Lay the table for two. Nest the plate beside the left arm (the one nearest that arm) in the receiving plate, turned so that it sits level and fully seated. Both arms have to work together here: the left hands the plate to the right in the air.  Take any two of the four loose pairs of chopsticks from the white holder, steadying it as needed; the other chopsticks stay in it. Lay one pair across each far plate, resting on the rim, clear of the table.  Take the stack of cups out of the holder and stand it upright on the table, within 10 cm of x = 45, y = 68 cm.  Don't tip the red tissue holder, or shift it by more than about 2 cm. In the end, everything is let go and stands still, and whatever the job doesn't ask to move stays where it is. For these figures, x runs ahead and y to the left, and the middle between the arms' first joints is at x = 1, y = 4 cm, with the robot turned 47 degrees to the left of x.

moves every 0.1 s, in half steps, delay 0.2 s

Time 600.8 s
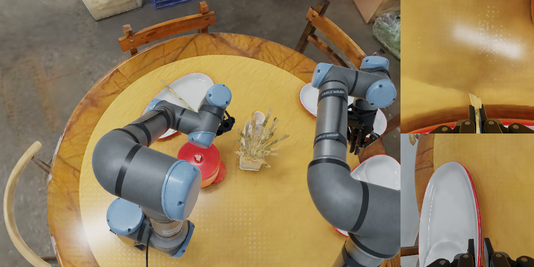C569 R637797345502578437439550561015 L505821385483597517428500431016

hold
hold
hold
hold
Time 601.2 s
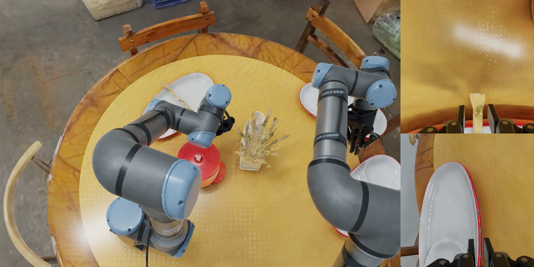C569 R637797345502578437439550561015 L505821385483597517428500431030

hold
hold
hold
L502468499
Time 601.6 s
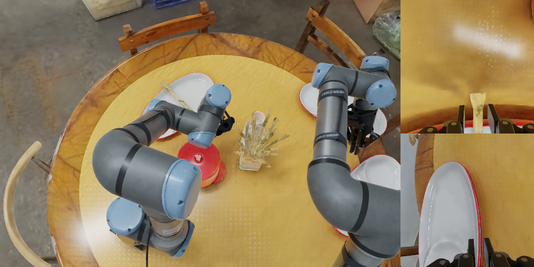C569 R637797345502578437439550561015 L505821385483597517428500431030

L502438499499500498500
L510396503487506484500
L517364506475510469500
L525366507456516451500
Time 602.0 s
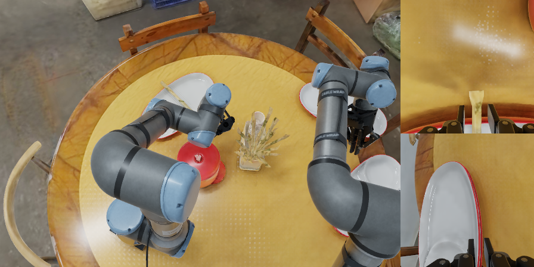C569 R637797345502578437439550561015 L505817385484597516428499431030

L532376509444522436500
L536390509434526427500
L541400511429526421500
L542404513428528417500
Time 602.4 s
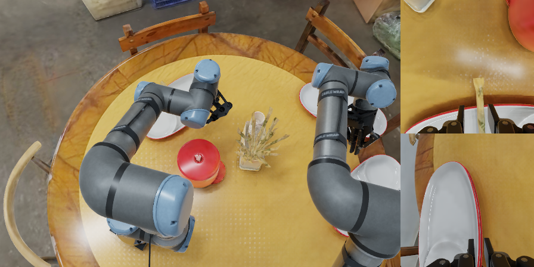C569 R637797345502578437439550561015 L508803386505600496423501436030

L543408515427526415500
L540410514427526415500
L540412514425526416500
L541424505425526416500
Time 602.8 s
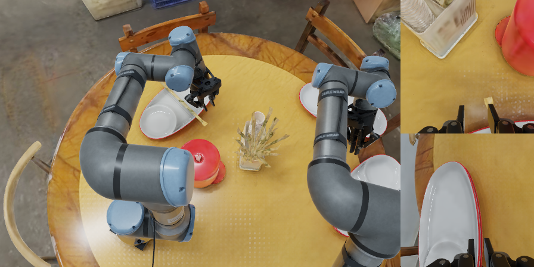C569 R637797345502578437439550561015 L513792387535587464417510444030

L542436496425526416500
L545458478425526416500
L548478464425526416500
L557496438430524422500
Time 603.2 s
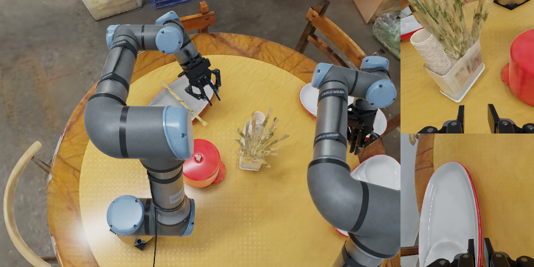C569 R637797345502578437439550561015 L518784386554554435417522449030

L566510417434522427500
L570512407451516448500
L569510403469510465500
L553506427482506481500
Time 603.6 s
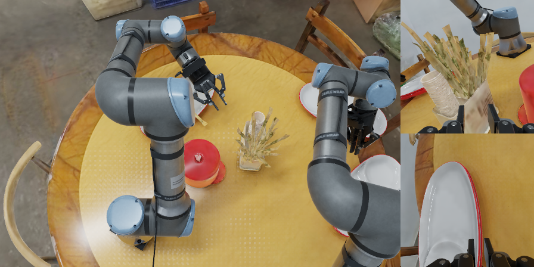C569 R637797345502578437439550561015 L525784378557515419420534450030

L536504449490504491500
L520502470496502495500
L511502485
L505500491
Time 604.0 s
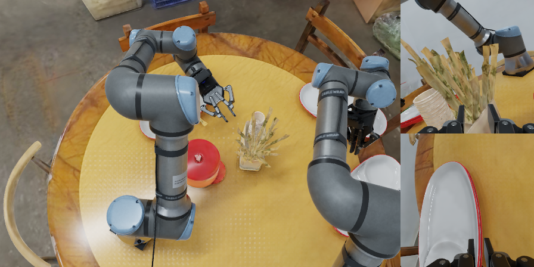C569 R637797345502578437439550561015 L531784370556504417422536449030

L502500495
hold
hold
hold
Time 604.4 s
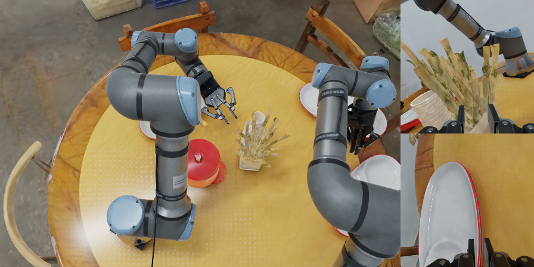C569 R637797345502578437439550561015 L532784369556504417422537449030

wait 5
L515502479
L532502457500502500500
L540504443
L544504437
L540502443
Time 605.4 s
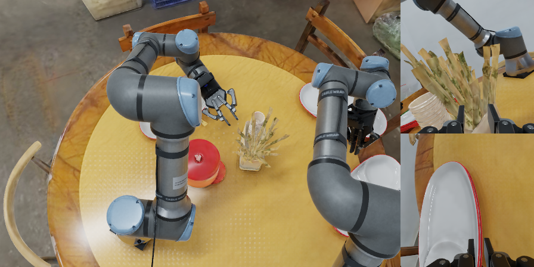C569 R637797345502578437439550561015 L535784365555504417422537450030

L534502450
L524502464
L514502477
L509500486498502501470
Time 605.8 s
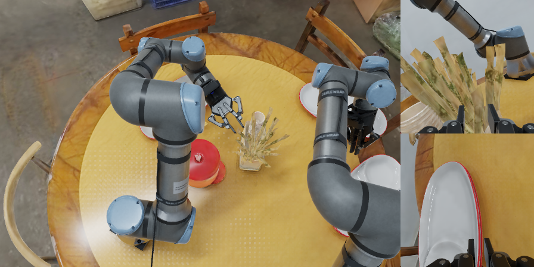C569 R637797345502578437439550561015 L538785360555504417422537450030

L505500491498502501470
L503500497498502501470
hold
L500500500500500500482
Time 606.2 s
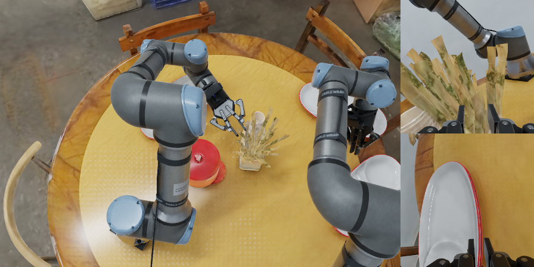C569 R637797345502578437439550561015 L539785358555504416421537450018

L500502500500500500492
L500502500500500500492
L500502500500500500492
L486476503
L474450504
L458420508
L446396511
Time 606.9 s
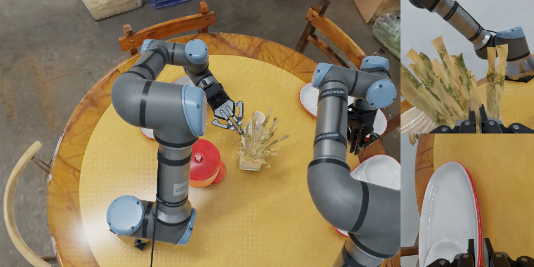C569 R637797345502578437439550561015 L539784358554503416421536450008

L439384514
L434378513
L430370513
L428362514
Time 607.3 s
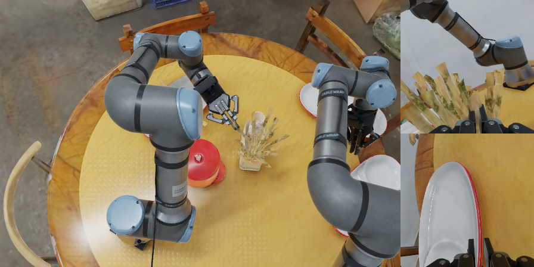C569 R637797345502578437439550561015 L533772359554503416421536450008

L436362539512502497492
L444362564521504494492
L478396610543508489492
L508428648559510485492
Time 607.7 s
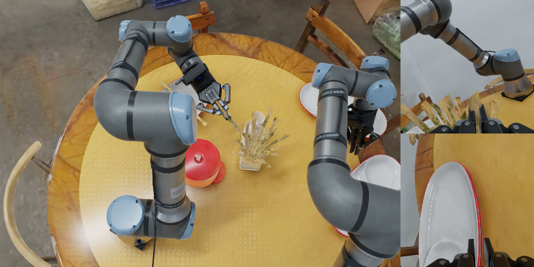C569 R637797345502578437439550561015 L525756362554505416421537452008

L544466674574514481492
L572494689584516479492
L606520679590518477492
L634536666594518475492
